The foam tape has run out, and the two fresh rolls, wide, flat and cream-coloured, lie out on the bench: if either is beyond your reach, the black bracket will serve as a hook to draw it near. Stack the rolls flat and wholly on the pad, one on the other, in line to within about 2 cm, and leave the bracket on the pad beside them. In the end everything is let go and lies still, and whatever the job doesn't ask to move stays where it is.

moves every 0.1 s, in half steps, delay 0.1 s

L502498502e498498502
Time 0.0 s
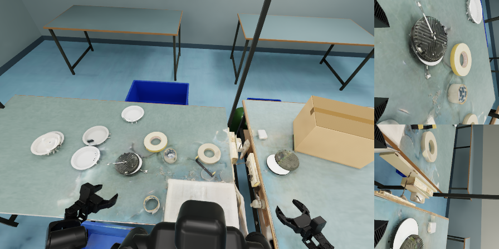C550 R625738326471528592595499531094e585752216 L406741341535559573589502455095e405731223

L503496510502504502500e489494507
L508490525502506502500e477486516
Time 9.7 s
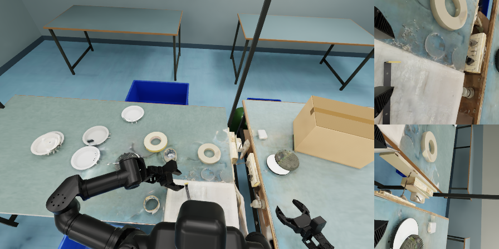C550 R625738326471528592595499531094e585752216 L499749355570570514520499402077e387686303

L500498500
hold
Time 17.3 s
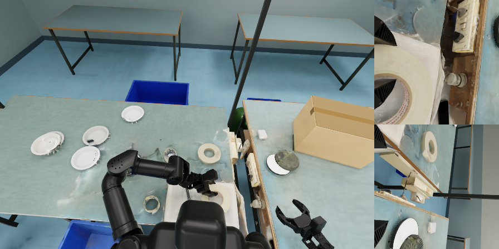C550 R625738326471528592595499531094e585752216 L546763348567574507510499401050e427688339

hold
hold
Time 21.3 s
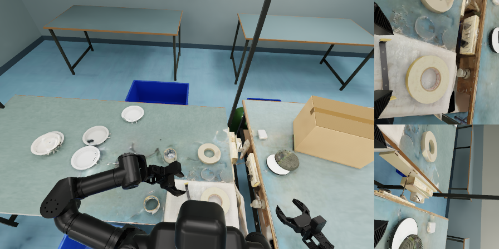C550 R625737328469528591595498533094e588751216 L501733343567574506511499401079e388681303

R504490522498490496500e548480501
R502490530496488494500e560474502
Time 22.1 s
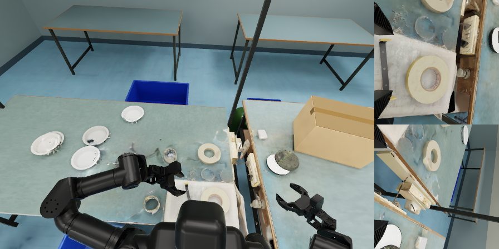C550 R624731344454537581585491552094e617735222 L501733343567574506511499401079e388681303

R476494564489480491500e583426550
R467498568487478491500e578422559
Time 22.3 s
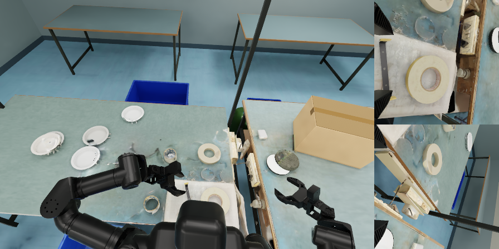C550 R620729353449543574579491560094e628725228 L501733343567574506511499401079e388681303

R461502571487478491500e571418571
R455506573487480491500e563416578
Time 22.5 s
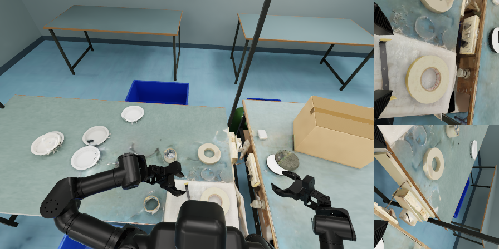C550 R617729358445546570575491565094e633719234 L501733343567574506511499401079e388681303

R449512573485480491500e552414588
R441518572485480491500e541414597
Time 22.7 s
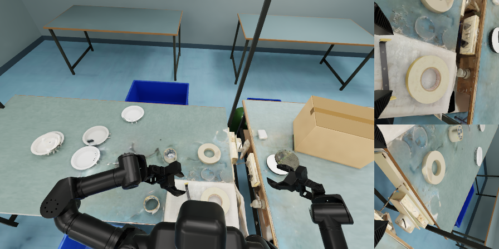C550 R612730366442551563570492571094e639710243 L501733343567574506511499401079e388681303

R435524572483482489500e529418604
R429532567483482489500e517422609
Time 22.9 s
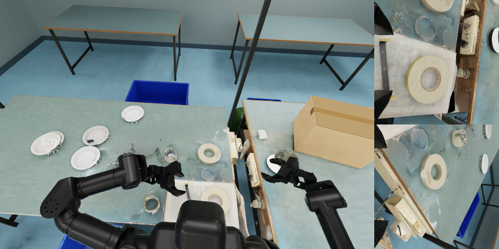C550 R603732375440558555563494577094e643700256 L501733343567574506511499401079e388681303

R425534565485482489500e504426613
R422540563485484489500e492432614
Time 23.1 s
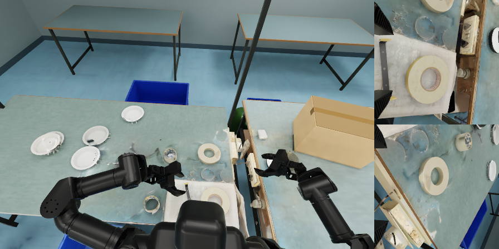C550 R597735380439562549560495580094e643694265 L501733343567574506511499401079e388681303

R416540560485486487500e480440615
R416544552487486487500e470444612
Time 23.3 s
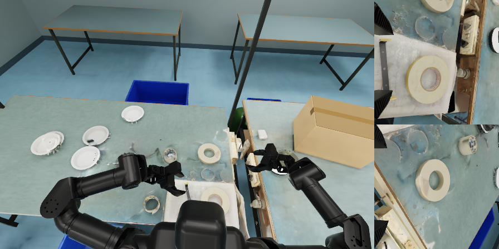C550 R588738386439567543555497583094e641688277 L501733343567574506511499401079e388681303

R412546548489486487500e461452608
R415554540487488487500e453462601
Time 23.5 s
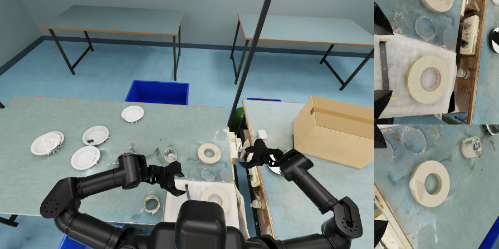C550 R576744393441572535550498587094e636681290 L501733343567574506511499401079e388681303

R413550534489488489500e447470595
R418550528491488489500e444476584
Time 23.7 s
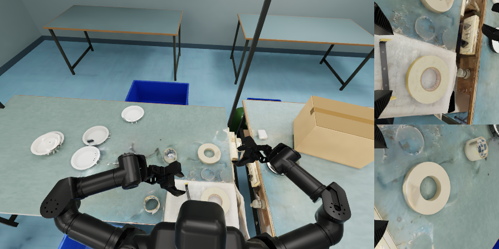C550 R569747395442575531547499588094e632679298 L501733343567574506511499401079e388681303

R422550523493490489500e443482576
R425546519495492490500e443486568
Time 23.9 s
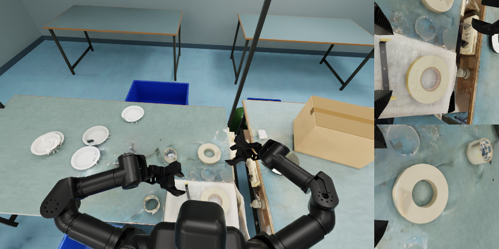C550 R559753398444578527543500590094e625676307 L501733343567574506511499401079e388681303

R433542513495492492500e446492558
R439536510496492494500e451494549
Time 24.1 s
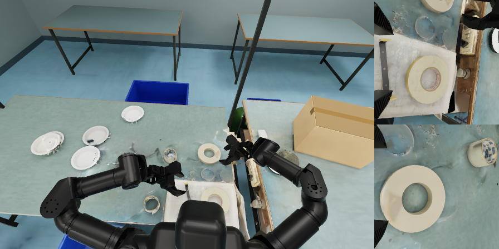C550 R553756399445580524540500592094e621676312 L501733343567574506511499401079e388681303

R451534509496494494500e457498539
R460528505496496494500e464500532
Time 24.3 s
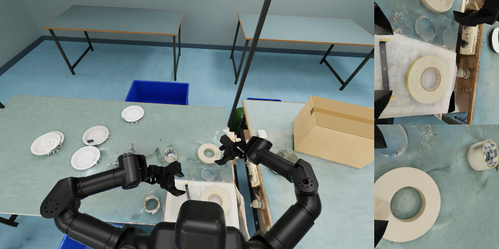C550 R548759400446581522538500593094e616675316 L501733343567574506511499401079e388681303

R472520504e474500522
R484510503500498498500e485500511
